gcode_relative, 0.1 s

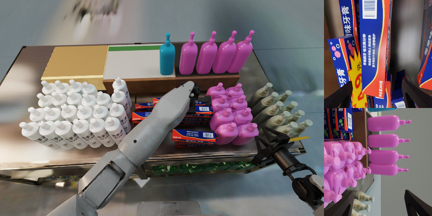R 391 -335 350, 93 26 -25, 26 0 97, 65. L 577 -77 256, 25 -12 -96, -97 1 -25, 62. Base. Head 0 58. Camera 161 61 934, 52 -2 -85, -2 -100 1

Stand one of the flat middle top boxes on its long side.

T1 G91 G1 X0.0 Y0.0 Z0.0 A0.0 B0.0 C0.0 S65.7
T2 G91 G1 X0.0 Y0.0 Z0.0 A0.0 B0.0 C0.0 S63.4
M100 (base) 2.7 0.0 0.0
